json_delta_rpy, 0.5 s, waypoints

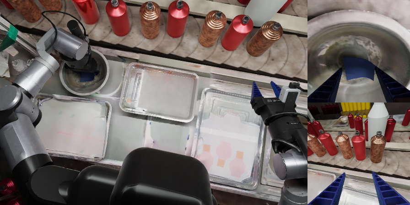R 433 -301 279, 87 27 -41, 25 -96 -9, 59. L 423 348 25, 1 -1 -100, 10 -99 1, 74. Camera 142 1 1076, 20 4 -98, 20 -98 0

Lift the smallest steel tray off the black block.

{"right": {"position": {"x": -5.7, "y": 32.1, "z": -30.1}, "rotation": {"roll": 1.1, "pitch": 12.5, "yaw": 1.6}, "grip": 0.25}, "left": {"position": {"x": 0.4, "y": 0.7, "z": 48.1}, "rotation": {"roll": 0.0, "pitch": -0.2, "yaw": 0.0}, "grip": 0.72}}
